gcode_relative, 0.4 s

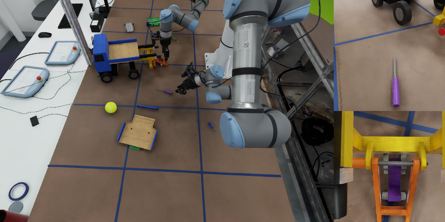R 434 -16 71, 4 -1 -100, 23 -97 2, 80. L 335 294 67, 62 -25 -74, -36 -93 1, 32. Camera 379 1118 998, 2 -57 -82, -100 -3 0

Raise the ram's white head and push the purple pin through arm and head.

T1 G91 G1 X0.0 Y0.0 Z0.0 A0.0 B0.0 C0.0 S80.6
T2 G91 G1 X20.9 Y-6.4 Z-25.9 A0.0 B0.0 C0.0 S32.7
